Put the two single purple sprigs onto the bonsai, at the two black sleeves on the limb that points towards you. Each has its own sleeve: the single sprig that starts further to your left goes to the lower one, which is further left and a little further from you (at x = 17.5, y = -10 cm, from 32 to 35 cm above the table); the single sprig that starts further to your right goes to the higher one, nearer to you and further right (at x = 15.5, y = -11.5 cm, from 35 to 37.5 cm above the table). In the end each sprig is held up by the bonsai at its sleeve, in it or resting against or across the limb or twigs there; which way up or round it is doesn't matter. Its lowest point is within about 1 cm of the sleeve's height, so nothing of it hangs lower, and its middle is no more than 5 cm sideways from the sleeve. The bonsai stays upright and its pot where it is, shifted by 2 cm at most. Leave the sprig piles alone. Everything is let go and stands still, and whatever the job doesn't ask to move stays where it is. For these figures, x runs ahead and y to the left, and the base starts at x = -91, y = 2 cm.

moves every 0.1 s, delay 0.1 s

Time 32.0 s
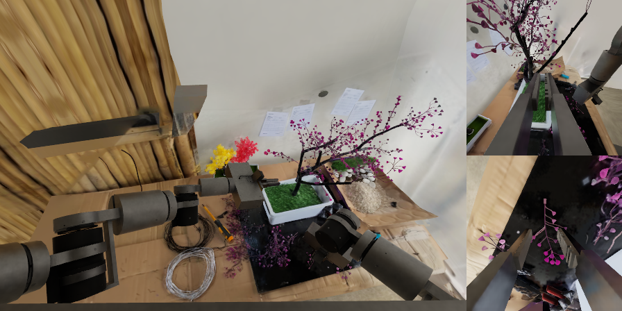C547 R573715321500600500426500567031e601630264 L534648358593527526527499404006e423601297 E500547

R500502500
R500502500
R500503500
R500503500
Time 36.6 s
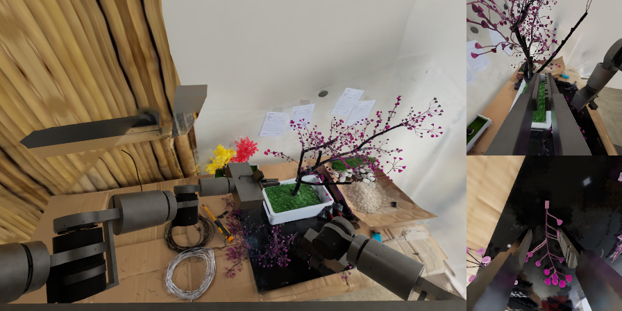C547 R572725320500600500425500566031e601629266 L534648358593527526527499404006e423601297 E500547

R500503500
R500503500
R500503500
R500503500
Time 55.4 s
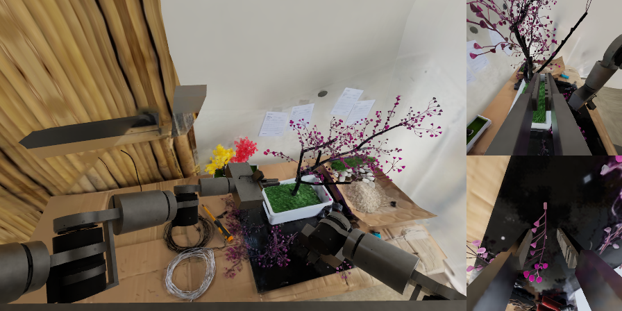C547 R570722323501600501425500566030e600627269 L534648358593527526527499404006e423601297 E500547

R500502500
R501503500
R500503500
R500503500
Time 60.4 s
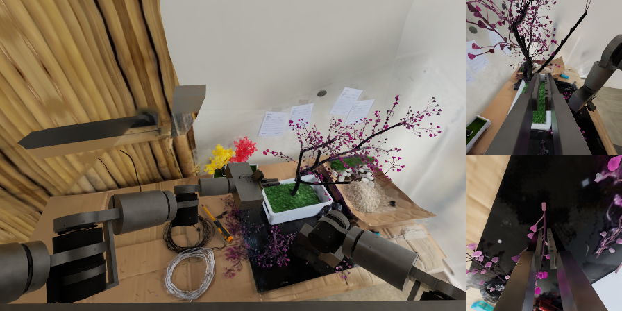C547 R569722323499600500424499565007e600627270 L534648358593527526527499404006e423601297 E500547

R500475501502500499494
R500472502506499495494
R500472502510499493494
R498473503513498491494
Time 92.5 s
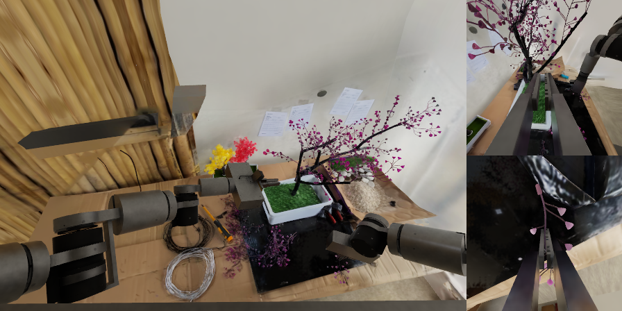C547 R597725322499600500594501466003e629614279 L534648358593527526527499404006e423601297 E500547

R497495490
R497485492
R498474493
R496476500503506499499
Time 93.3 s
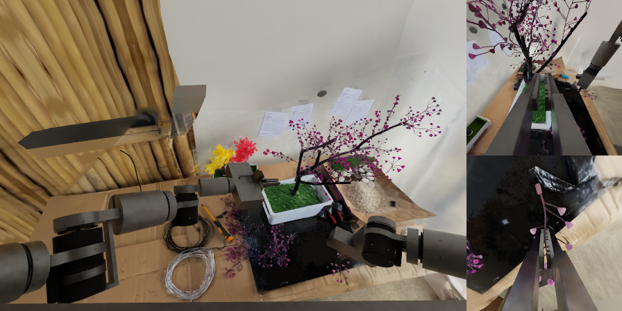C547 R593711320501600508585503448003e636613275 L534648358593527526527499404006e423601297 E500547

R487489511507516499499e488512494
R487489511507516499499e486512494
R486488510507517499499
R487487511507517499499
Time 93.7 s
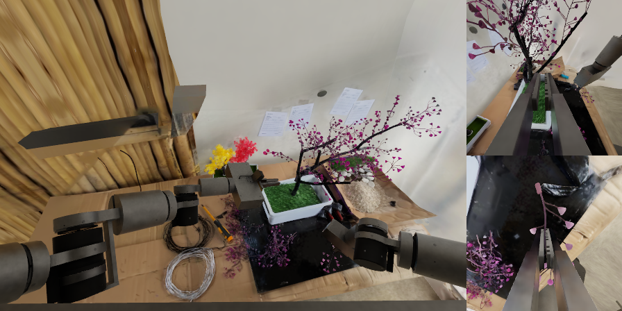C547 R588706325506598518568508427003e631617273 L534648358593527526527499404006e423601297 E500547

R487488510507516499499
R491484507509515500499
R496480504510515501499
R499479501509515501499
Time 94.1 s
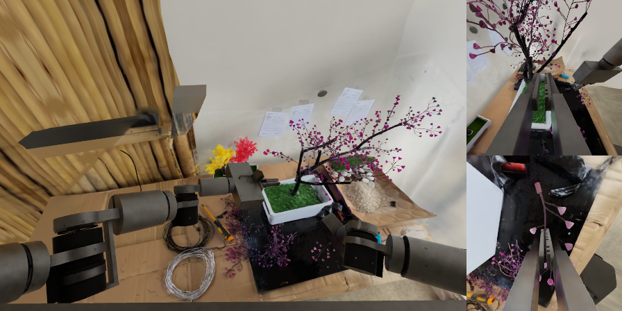C547 R583699329512595528548519414003e626620272 L534648358593527526527499404006e423601297 E500547

R500477500510515501499
R500477501510515501499
R500477501510515502499
R500482500508512502499e492509489
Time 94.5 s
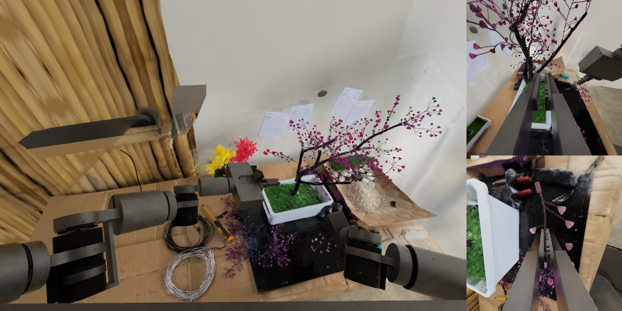C547 R583689329518591538525533409003e625623268 L534648358593527526527499404006e423601297 E500547

R501488500506508500499e491508491
R500494500503504500499
hold
hold
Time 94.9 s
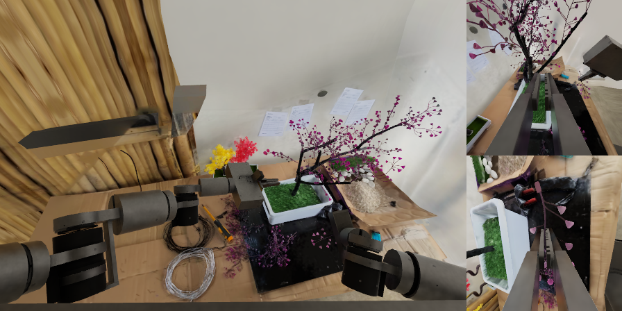C547 R583684329522588543516540410003e622625265 L534648358593527526527499404006e423601297 E500547

hold
R499497500502503501499
R498493501505506503499
R497487501508510504499
R497483501510513505499
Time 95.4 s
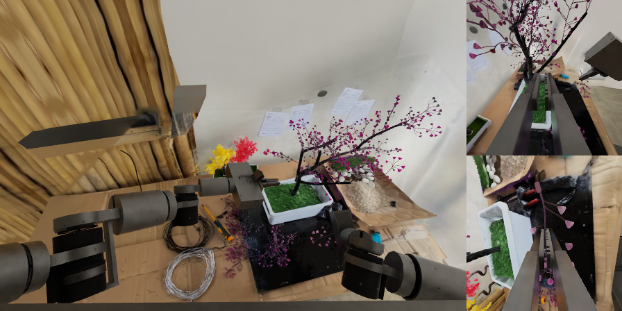C547 R583682330522586546508545411003e622626264 L534648358593527526527499404006e423601297 E500547

R496483502511513506499
R496483502511513506499
R496482502511513505499
R496482502511513505499
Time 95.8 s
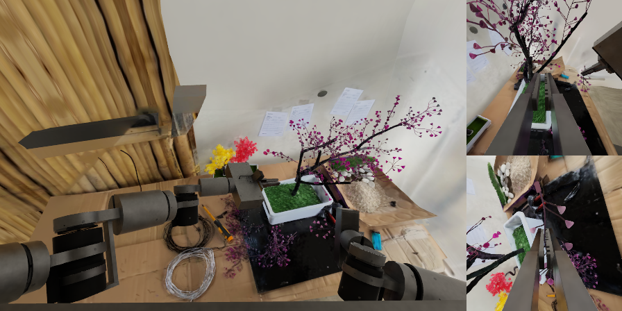C547 R581674330525580555485559421003e618628260 L534648358593527526527499404006e423601297 E500547

R495483502511513506499
R496483502511513506499
R496482501511513506499e482507488
R496482502511512506499e481507488
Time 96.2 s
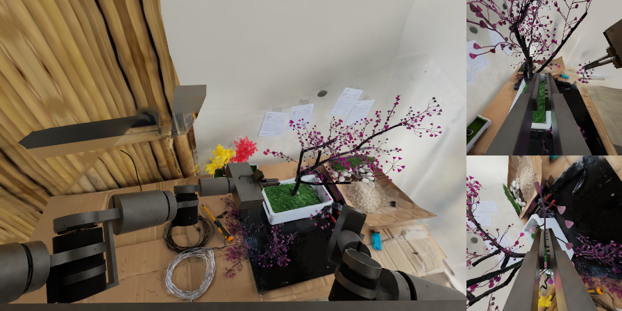C547 R579666331530572563464569437002e612630258 L534648358593527526527499404006e423601297 E500547

R496482502512511507499
R496483502513510508499
R496482502513510509499
R496482501513510509499
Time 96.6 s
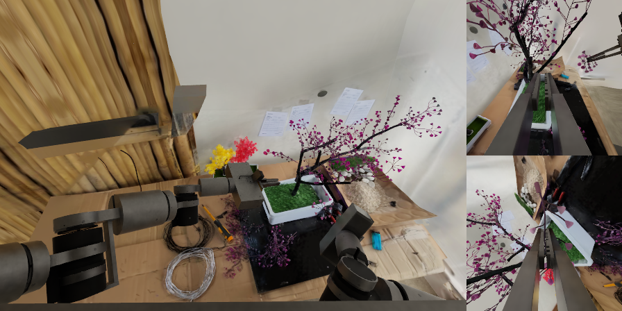C547 R578658332534563570446574459002e606632253 L534648358593527526527499404006e423601297 E500547

R496482502513509509499
R496483502512509509499e488503488
R496482502512509509499e485503487
R496482501513509509499
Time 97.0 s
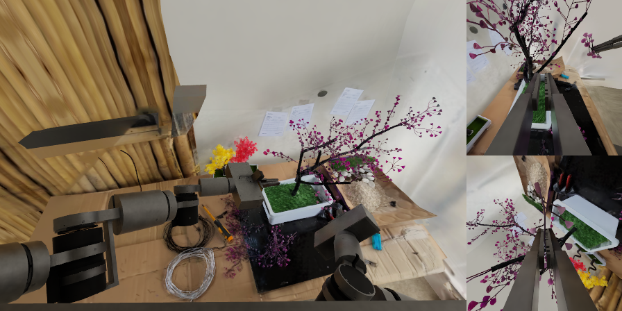C547 R576649333536554576431571483002e602633250 L534648358593527526527499404006e423601297 E500547

R496483501513510509499
R496483502513510509499
R496482502513508509499
R496482502513506510499
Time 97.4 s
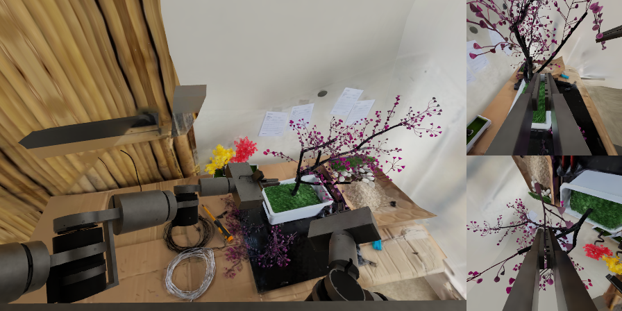C547 R574641334540543581421560507002e597633248 L534648358593527526527499404006e423601297 E500547

R496482502513505510499
R496482502513505510499
R496482502514504511499
R496482502514504511499
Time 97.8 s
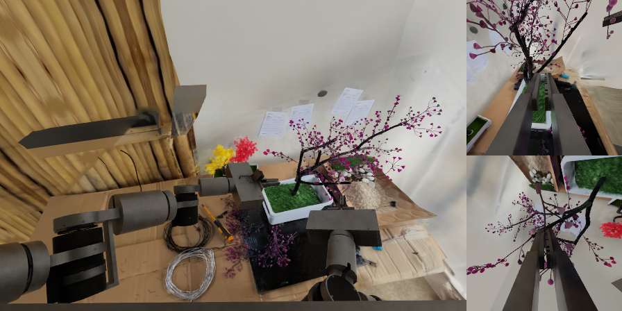C547 R573633335541533585413543525002e595633247 L534648358593527526527499404006e423601297 E500547

R496482501514505510499
R496482501514505510499
R496482502514504511499
R496482502514504511499
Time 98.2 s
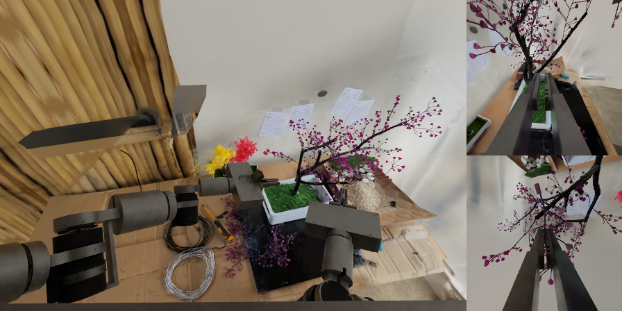C547 R571625335543521588410520539002e594633247 L534648358593527526527499404006e423601297 E500547

R499484505513504510499
R501486507513504511499
R502491508511502509499
R503496508507501505499
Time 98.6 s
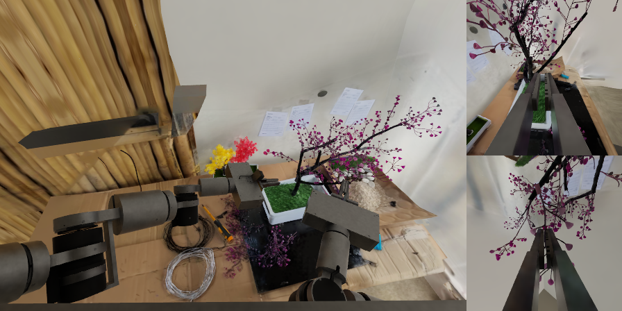C547 R570619337545511589411496546002e592633249 L534648358593527526527499404006e423601297 E500547

R504498508506501504499
R504498507505500504499
R504498506504500503499
R502499504503500502499e506499509
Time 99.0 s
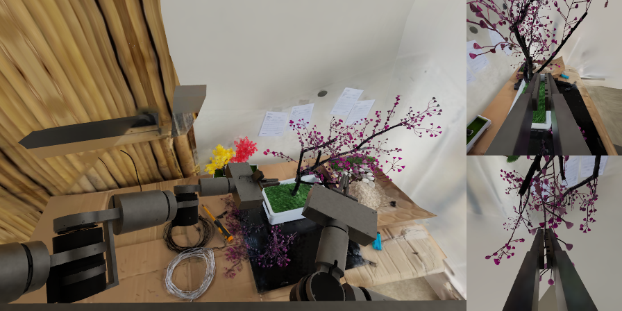C547 R571617341545506589412486545002e594632251 L534648358593527526527499404006e423601297 E500547

R502499504503500502499e505499510
R503499505504501503499
R503500504503501502499
R502500504503500502499
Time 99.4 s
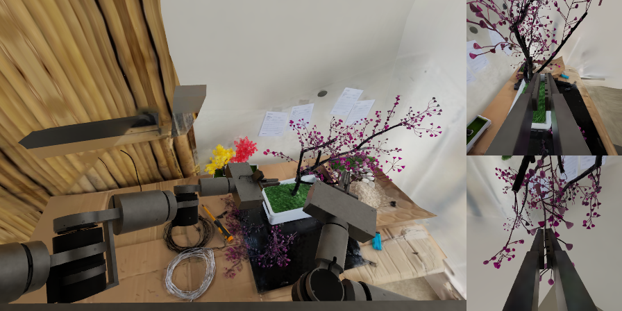C547 R572617343546503589413480545002e595632254 L534648358593527526527499404006e423601297 E500547

R502500504503500502499
R502500503502500502499
R502500503502500502499
R501500502
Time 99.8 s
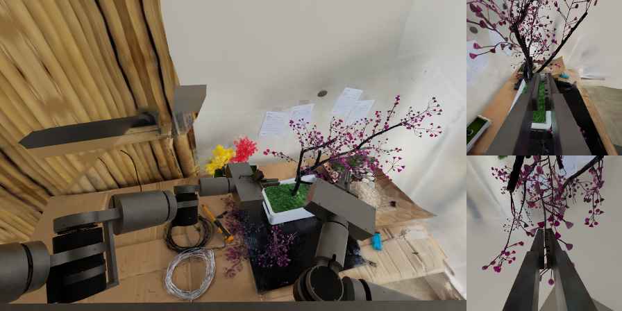C547 R573617344545501589414475544002e596632255 L534648358593527526527499404006e423601297 E500547

R501501501
R501502501
R500503500e503499505
R500503500501500500499e503499505
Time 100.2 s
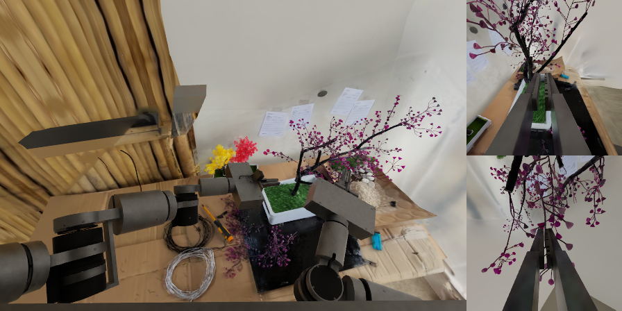C547 R573617344545501589414475544002e597632255 L534648358593527526527499404006e423601297 E500547

R501503501
R501503500
R500502500
R500502500
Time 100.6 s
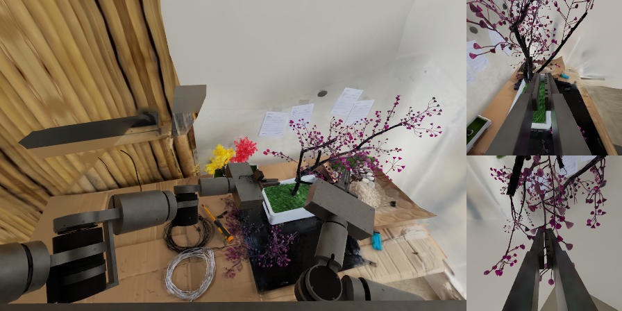C547 R573618345546500589414474544003e598632256 L534648358593527526527499404006e423601297 E500547

R500502500
R500502500
R500503500
R500503500
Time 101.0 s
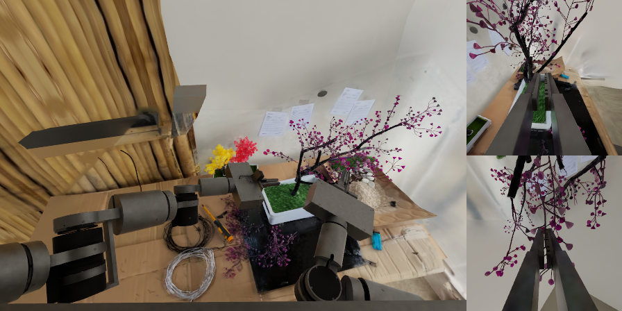C547 R573619345546500589414474544003e598632256 L534648358593527526527499404006e423601297 E500547

R500502500
hold
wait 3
R503500504
R504500508
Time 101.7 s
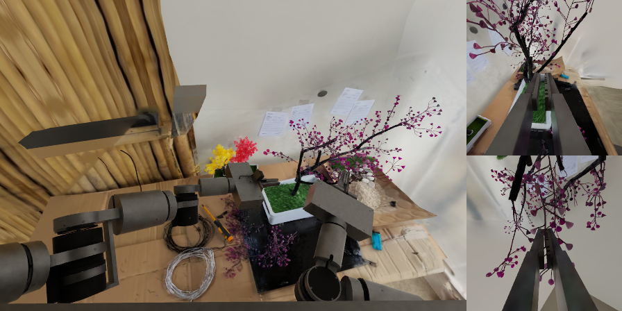C547 R574619345546500589414474544003e598632256 L534648358593527526527499404006e423601297 E500547

R504500508
R503500505
R504501505
R504501505
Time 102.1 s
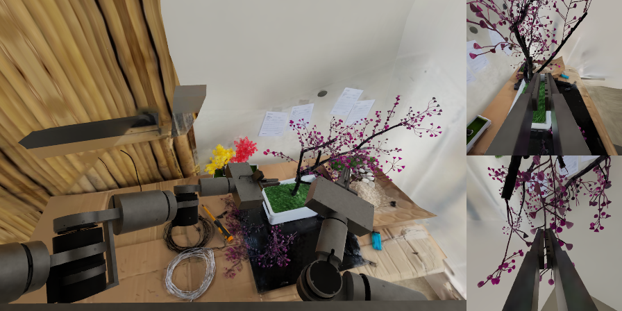C547 R575619348546500589414474544003e599631257 L534648358593527526527499404006e423601297 E500547

R503500505
R503500505
R503500504
R502501503
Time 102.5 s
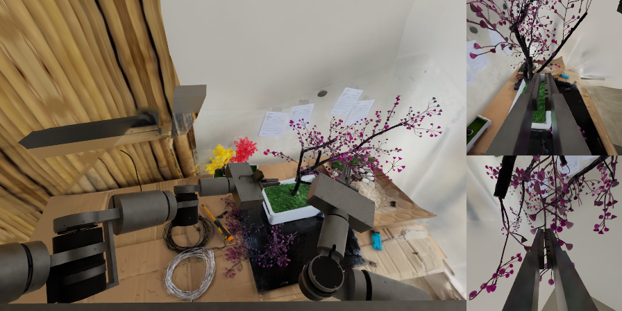C547 R576619350545500589414474544003e600631258 L534648358593527526527499404006e423601297 E500547

R502501503
R502500503
R502500503
R501501502
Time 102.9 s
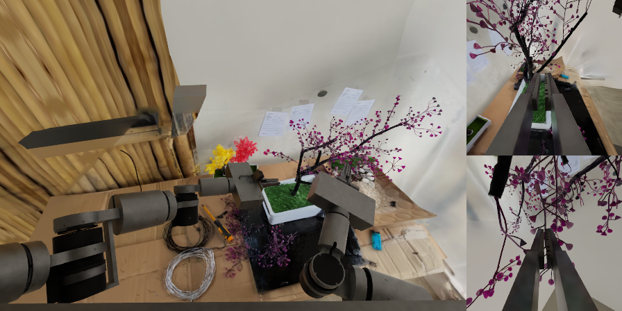C547 R577619351545500589414474544003e600631259 L534648358593527526527499404006e423601297 E500547

R500502501
R500502501
R500503500
R500503500
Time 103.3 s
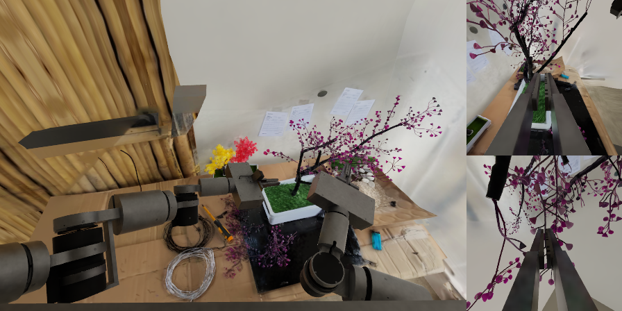C547 R577619352546500589414474544003e600631259 L534648358593527526527499404006e423601297 E500547

R500503500
R500503500
R501502500
R501502500
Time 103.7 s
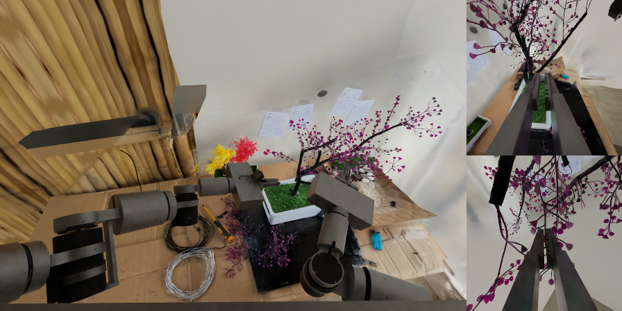C547 R577620352546499589414474544003e600631259 L534648358593527526527499404006e423601297 E500547

R500503500
R500503500
R500503500
R500502500
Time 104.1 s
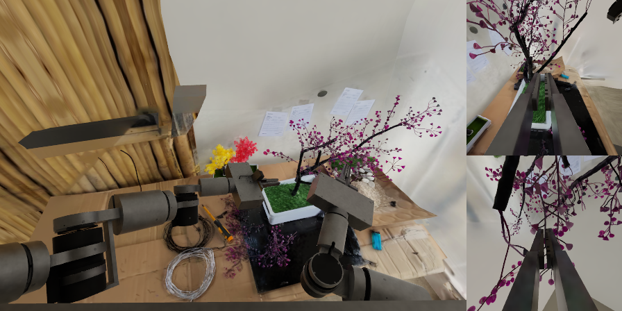C547 R577621352546499589414474544003e601631259 L534648358593527526527499404006e423601297 E500547

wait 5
R500501500
R500502500
R500503500
R500503499
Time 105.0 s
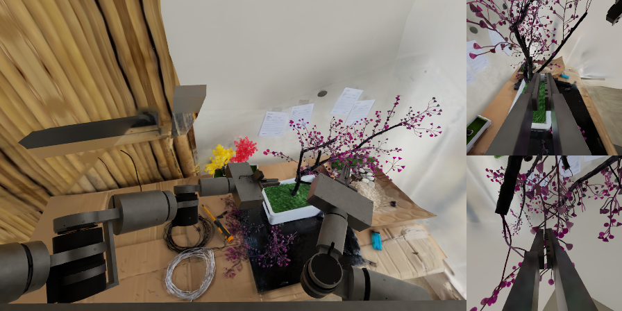C547 R577622352546500589414474544003e601631259 L534648358593527526527499404006e423601297 E500547

hold
R500502500
R500503500
R500503500
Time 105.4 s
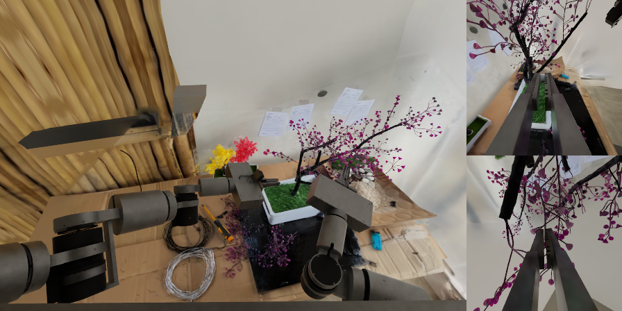C547 R577623352546500589414474544003e601631258 L534648358593527526527499404006e423601297 E500547

hold
R500502500
R500502500
R500503500
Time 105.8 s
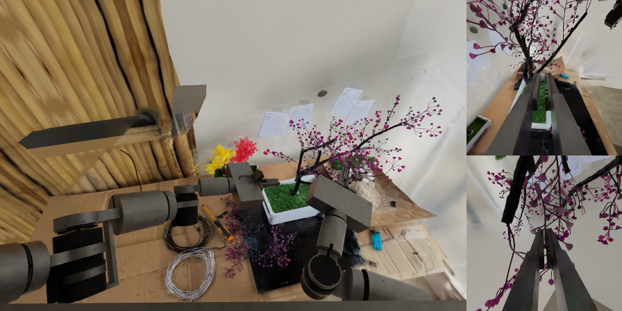C547 R577623352546500589414474544003e601631258 L534648358593527526527499404006e423601297 E500547

R500502500
R500502500
R500503500
R500503500
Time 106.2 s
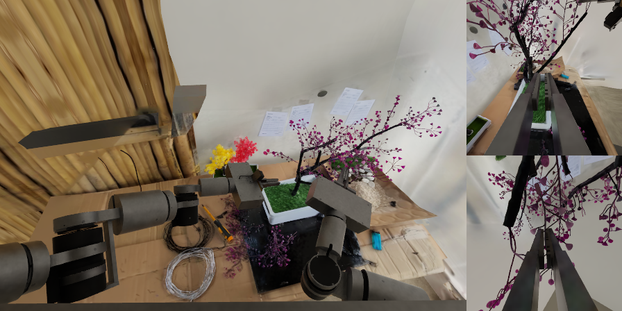C547 R577624352546500589414474544003e601631258 L534648358593527526527499404006e423601297 E500547

hold
R500502500
R500503500
R500503500
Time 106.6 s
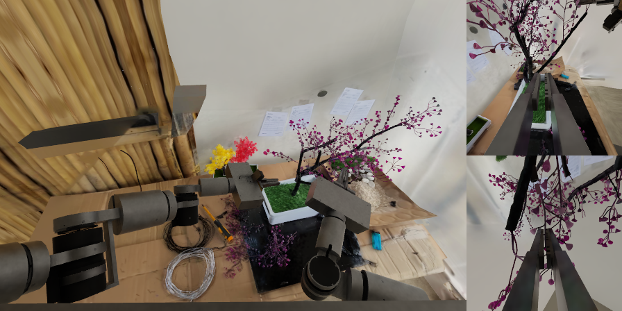C547 R577625352546500589414474544003e601631258 L534648358593527526527499404006e423601297 E500547

hold
R500502500
R500502500
R500503500
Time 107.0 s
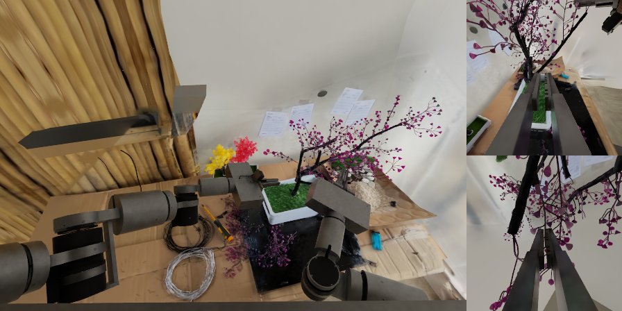C547 R577626352546500589414474544003e601631258 L534648358593527526527499404006e423601297 E500547

R500502500
R500502500
R500503500
R500503500
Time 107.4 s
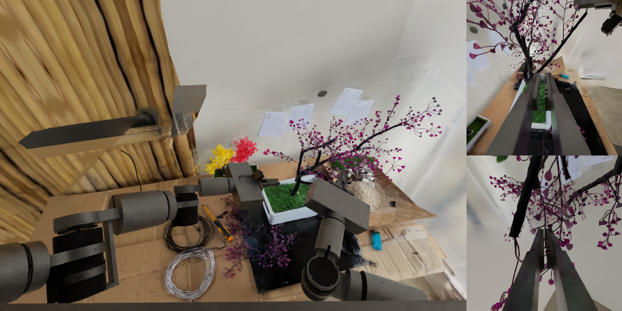C547 R577626352546500589414474544003e601631258 L534648358593527526527499404006e423601297 E500547

hold
R500502500
R500503500
R500503500
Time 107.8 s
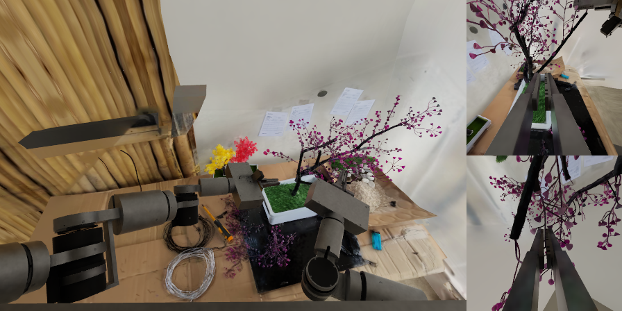C547 R577627352546499589414474544003e601631258 L534648358593527526527499404006e423601297 E500547

R500500500
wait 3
R500501500500500500514
R500500500500500500512
hold
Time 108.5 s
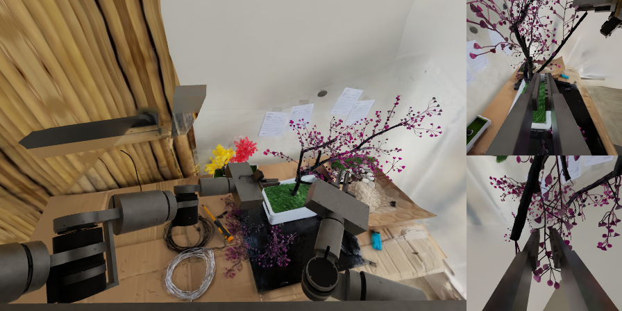C547 R577627352546499589414474544013e601631258 L534648358593527526527499404006e423601297 E500547

hold
R500500498
R499500497
R496501494
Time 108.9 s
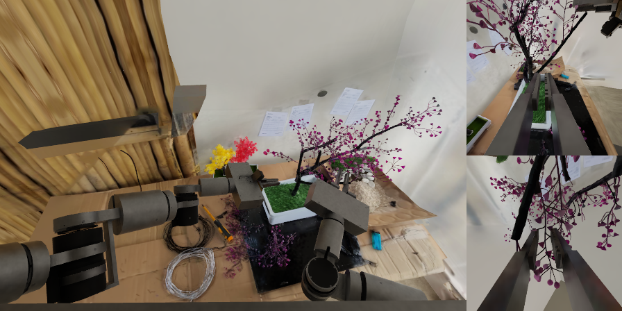C547 R577627351546500589414474544015e601631257 L534648358593527526527499404006e423601297 E500547

R495501490
R494500489
R494500489
R495500490
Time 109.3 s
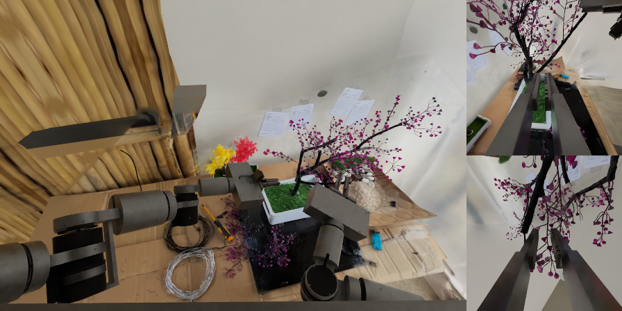C547 R576628347546499589414475544015e600632255 L534648358593527526527499404006e423601297 E500547

R495500491
R496500493
R497500494
R497500493
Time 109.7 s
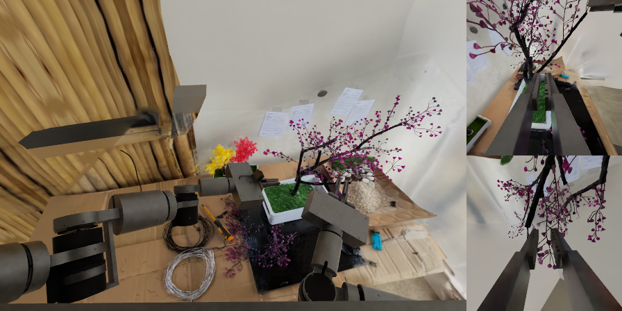C547 R574627344546499589414475544015e599632254 L534648358593527526527499404006e423601297 E500547

R497500494
R497500495
R497500495
R498500495
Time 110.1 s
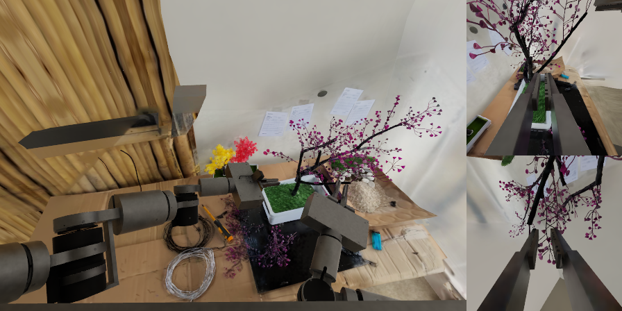C547 R573627341546499589414475544015e598632252 L534648358593527526527499404006e423601297 E500547

R498500496
R498500496
R498500496
R498500497
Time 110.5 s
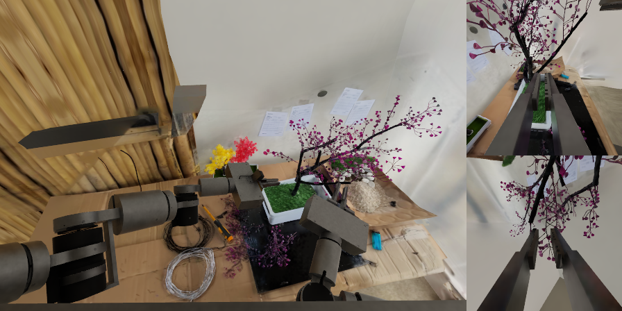C547 R572627339546499589414475544015e597633251 L534648358593527526527499404006e423601297 E500547

R499500498
R499500498
R499500498
R499500498
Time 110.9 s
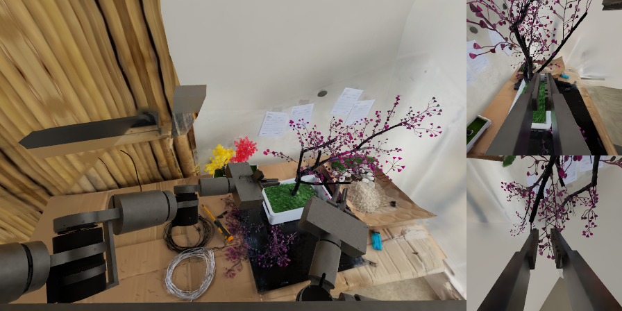C547 R571627338546499589414475544015e597633251 L534648358593527526527499404006e423601297 E500547

R499500498
R499500498
R499500498
R499500498
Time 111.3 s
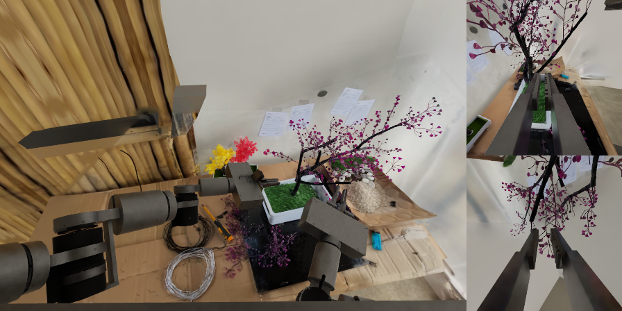C547 R571627338546499589414475544015e597633250 L534648358593527526527499404006e423601297 E500547

R499500498
R499500498
R499500498
R499500498
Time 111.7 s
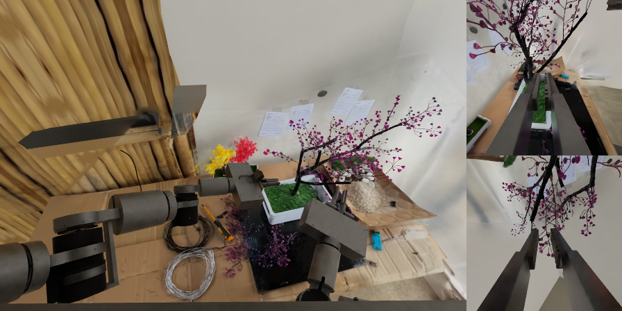C547 R571628337546499589414475544015e596633250 L534648358593527526527499404006e423601297 E500547

R499500498
hold
hold
hold
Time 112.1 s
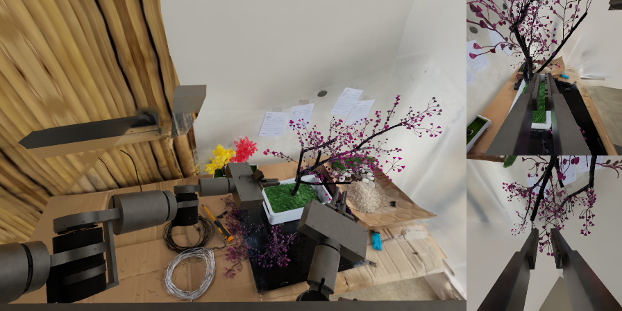C547 R570628336546499589414475544015e596633250 L534648358593527526527499404006e423601297 E500547

hold
hold
hold
hold
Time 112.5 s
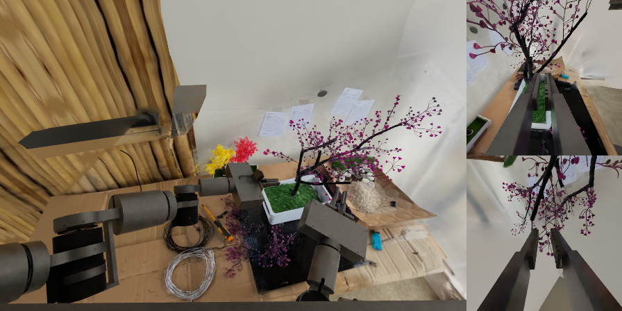C547 R570627336546499589414475544015e596633250 L534648358593527526527499404006e423601297 E500547

hold
hold
hold
hold
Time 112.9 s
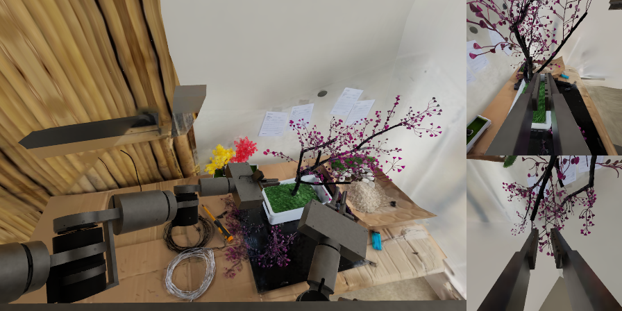C547 R570627336546499589414475544015e596633250 L534648358593527526527499404006e423601297 E500547

hold
hold
hold
